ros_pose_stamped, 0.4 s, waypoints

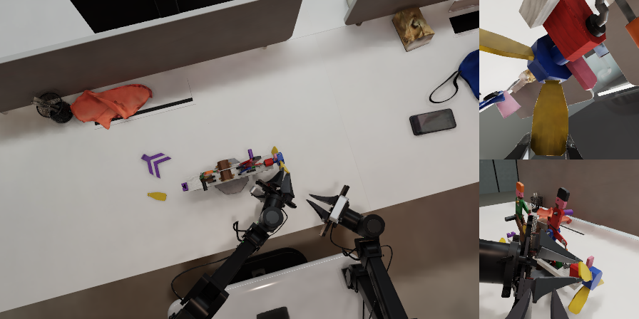R 285 -202 204, 69 72 -6, 72 -69 0, 16. L 386 -152 148, 79 -57 -24, 59 57 58, 27. Camera 277 27 1353, 16 -4 -99, -26 -97 0
right_pose: {position: {x: 0.2854, y: -0.2021, z: 0.2044}, orientation: {x: -0.668, y: -0.286, z: -0.631, w: 0.271}}
right_gripper: {position: 0.0160}
left_pose: {position: {x: 0.3865, y: -0.1521, z: 0.1480}, orientation: {x: 0.465, y: 0.637, z: 0.004, w: 0.615}}
left_gripper: {position: 0.0269}

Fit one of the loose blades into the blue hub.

right_gripper: {position: 0.0168}
left_pose: {position: {x: 0.3863, y: -0.1522, z: 0.1476}, orientation: {x: 0.465, y: 0.638, z: 0.004, w: 0.614}}
left_gripper: {position: 0.0000}
